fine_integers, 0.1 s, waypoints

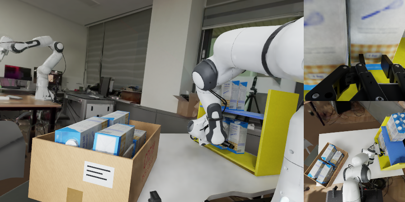R 640 -423 63, 7 -94 -34, -100 -8 -1, 33. Camera -176 382 359, 96 -29 -7, -28 -95 12
64033,-42252,6325,15236,-14167,10765,3311

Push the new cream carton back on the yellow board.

63774,-42057,6355,15272,-14097,10721,3398
